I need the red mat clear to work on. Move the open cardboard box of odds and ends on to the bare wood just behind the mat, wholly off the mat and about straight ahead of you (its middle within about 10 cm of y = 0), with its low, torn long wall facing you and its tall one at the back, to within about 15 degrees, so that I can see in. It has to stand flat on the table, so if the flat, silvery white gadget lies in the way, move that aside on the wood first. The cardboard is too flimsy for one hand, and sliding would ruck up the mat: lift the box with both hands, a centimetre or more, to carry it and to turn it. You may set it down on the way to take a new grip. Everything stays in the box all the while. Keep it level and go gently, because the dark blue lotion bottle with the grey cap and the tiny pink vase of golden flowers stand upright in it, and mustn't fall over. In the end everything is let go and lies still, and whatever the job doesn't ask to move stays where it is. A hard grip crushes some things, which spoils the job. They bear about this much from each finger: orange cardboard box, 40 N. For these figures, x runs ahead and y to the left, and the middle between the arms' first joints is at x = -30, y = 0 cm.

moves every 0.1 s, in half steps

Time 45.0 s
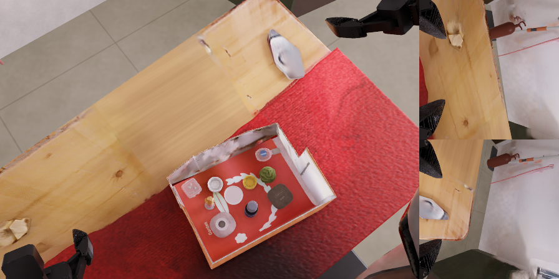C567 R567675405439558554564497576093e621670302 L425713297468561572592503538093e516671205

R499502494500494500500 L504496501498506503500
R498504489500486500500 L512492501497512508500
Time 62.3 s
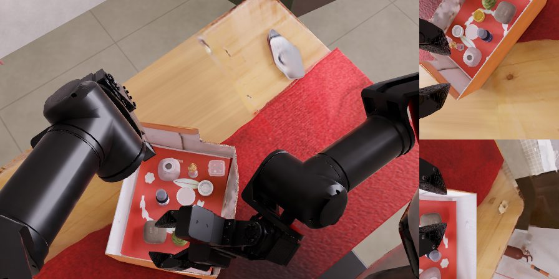C567 R478704294425565514517499598046e596653332 L471701340516598515448495585045e457602255

R522502525 L471492461503478500500
R519498525 L480490459503478500500
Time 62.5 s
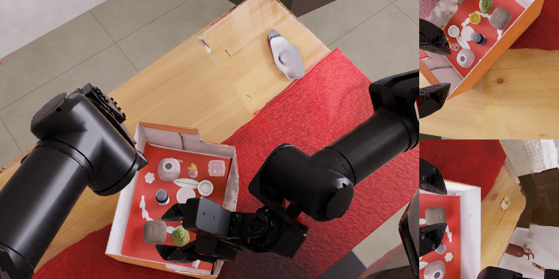C567 R480704296426565514518499598046e599653334 L467701336515597517441495581045e454602249

R523496533 L479490446503472500500
R520498534498500499500 L480490452501478498500
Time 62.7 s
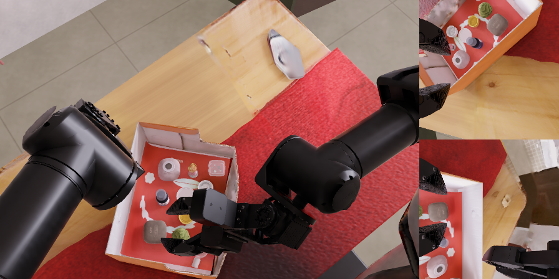C567 R482704300426566514518500598046e602652336 L465700330513597519433494574045e452601244

R520496531 L484490453502478497505
R524496536 L487490442504472498505
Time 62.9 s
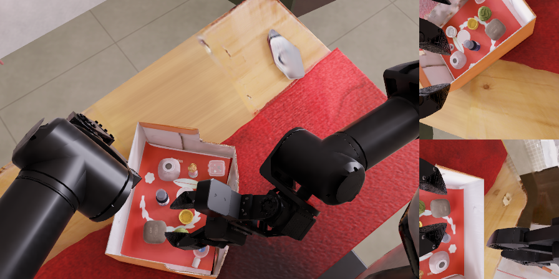C567 R484704303426566513517500599046e605650338 L463699325511597521427494568047e450601239

R520500534 L488494448501476498500
R519498535500500500505e530496509 L498494447501478498500
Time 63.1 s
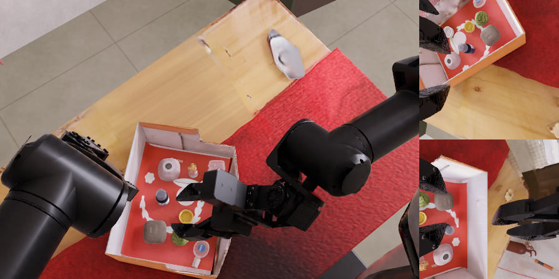C567 R487704306426566513517500599046e608649340 L461699320509597523421494561049e449602233

R523494540500500500505e536494511 L499492438503472500500
R521500536 L498494447503478500500
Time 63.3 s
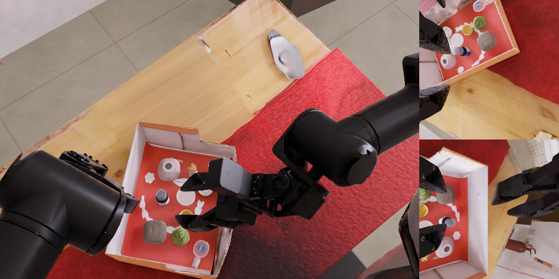C567 R489704311426566513517500598050e611649341 L461698313507597524415493553049e448603227

R519500533 L504494449504476498500
R523500540 L510494436504470498500
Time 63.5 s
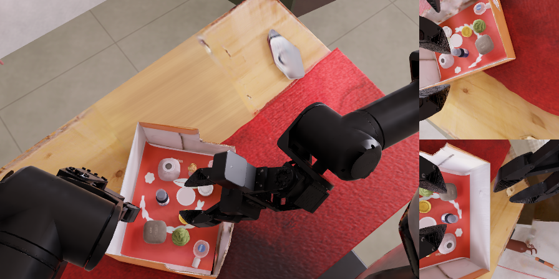C567 R491704314426567513517500599050e614647342 L461698308505596526410493544049e448604221

R519498540 L507496449501478498500
R516496540 L513494453501476498500
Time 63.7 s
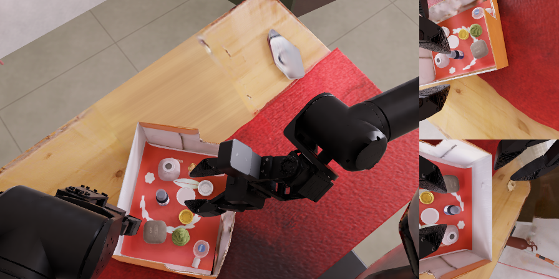C567 R493704318427567513517500599050e617646343 L462697303503596527407493535049e448604216

R518496544 L520494443503468500500
R514498539 L512498455500480500500
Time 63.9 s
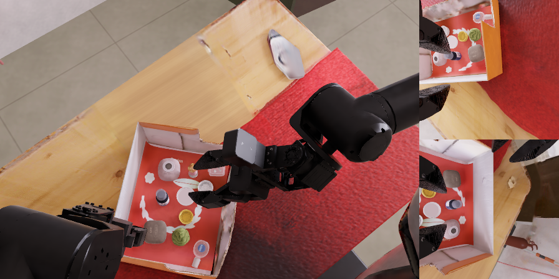C567 R495704322427567513517500598050e620644345 L463697297500596527404493525049e448605211

R513496538501500498500 L516500460501478498500
R515496545 L529498452503466500500
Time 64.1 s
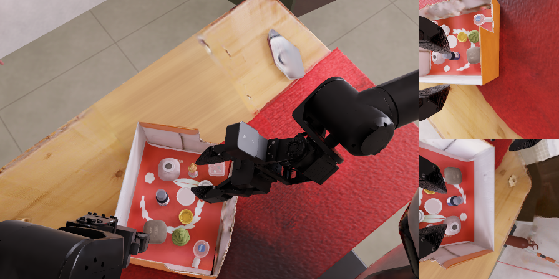C567 R496704325427567512516500599050e621642346 L465697293497596528401492515049e449605207

R517496560e530488506 L533504445503462500500
R515500559e527490504 L536504455503464500500
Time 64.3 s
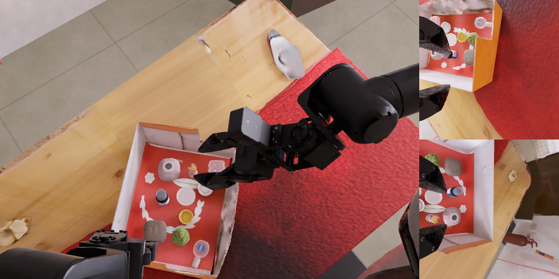C567 R497703331427567512516500599050e624641347 L468697289492595529400492501049e450605202

R514502554 L540508464501464498500
R513502555 L540508474502464497500
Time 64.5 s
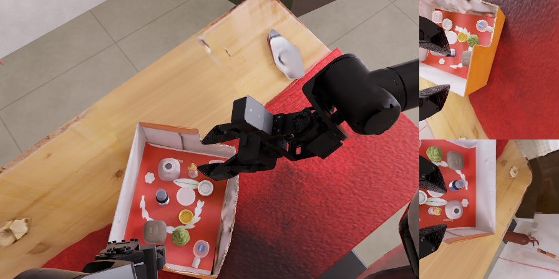C567 R499704336427567512516500599050e626639347 L472697286488595529401492486049e450606199

R505498552500502500500 L535510481502464497505
R503498551 L532512486500464497505
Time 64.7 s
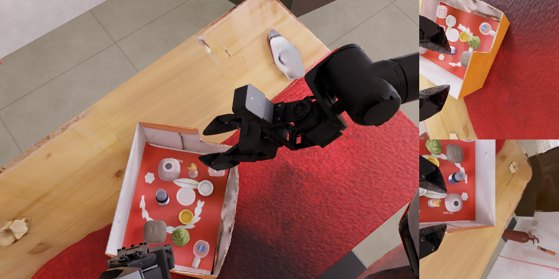C567 R499704341427567512517500599050e627638348 L474698285485595528404493472051e451607197

R501498544501502498505 L527512489500464497500
R499498543501502498505 L523512494502464497500
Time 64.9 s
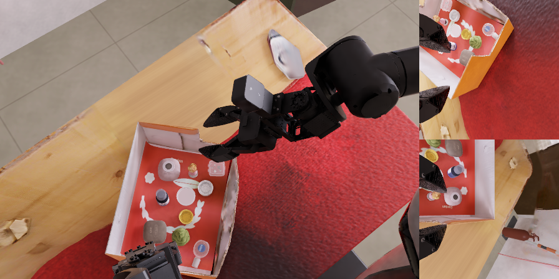C567 R499704345428568513517500599052e627637349 L475699284481594527409493459054e451609197

R495498535 L516512494502464497500
R494500533 L513514495502466497500
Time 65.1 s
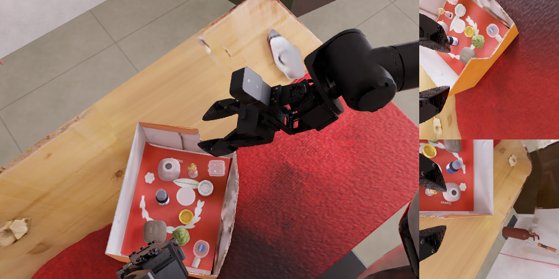C567 R499704348428568513517500598055e627636349 L476700284478594525416494446054e451610198

R490502525 L511514495501464498500
R487500518 L511514495501464498500
